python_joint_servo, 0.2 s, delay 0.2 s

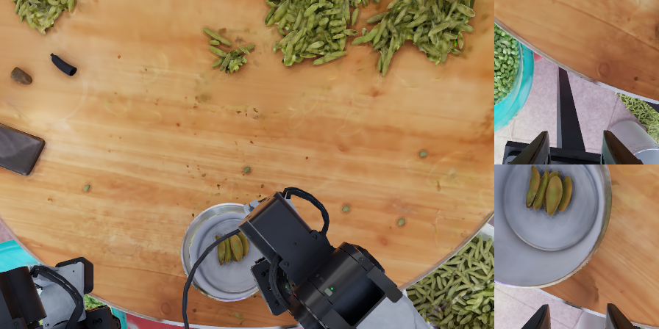R joints 44 91 75 -60 -5 16, 230 22 152, 11 22 -97, 48 -87 -15, 32. L joints 26 56 52 -79 7 10, 145 268 154, 16 -6 -99, 27 -96 10, 32. Camera 192 28 836, 26 6 -96, 2 -100 -6
right.servo_j([0.762, 1.588, 1.305, -1.053, -0.088, 0.288])
right.gripper.move(0.032)
left.servo_j([0.461, 0.980, 0.903, -1.372, 0.128, 0.178])
left.gripper.move(0.032)

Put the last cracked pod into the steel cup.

right.servo_j([0.725, 1.518, 1.244, -1.080, -0.098, 0.231])
